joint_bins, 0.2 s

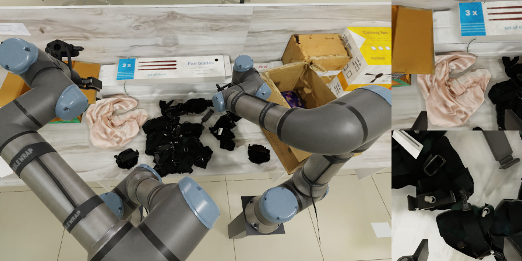R joints -65 -100 -116 -54 85 -88, 510 -232 87, 4 -7 -100, 93 38 1, 88. L joints -44 -54 -111 -85 70 43, 376 366 402, 46 -1 -89, -1 -100 1, 88. Camera -150 11 1007, 50 -3 -87, -4 -100 2

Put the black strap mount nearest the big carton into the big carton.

128 128 128 127 128 128 255 128 128 128 128 128 128 255
